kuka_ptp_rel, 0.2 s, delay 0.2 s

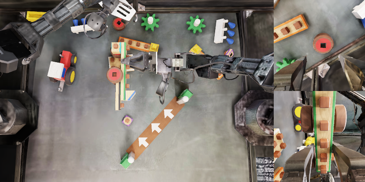R joints -32 23 34 -39 -59 -70, 180 35 135, 0 100 -7, -2 7 100, 31. L joints 43 41 -32 1 79 166, 371 62 67, 2 -2 -100, 57 82 0, 64. Camera -6 -8 861, 12 1 -99, 0 -100 -1

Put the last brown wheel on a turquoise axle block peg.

R: PTP_REL {A1 0.11, A2 0.01, A3 0.12, A4 0.18, A5 -0.37, A6 -0.38}
R: GRIP(0.0)
L: PTP_REL {A1 0.06, A2 0.07, A3 -0.18, A4 -0.09, A5 0.28, A6 0.09}
L: GRIP(65.0)
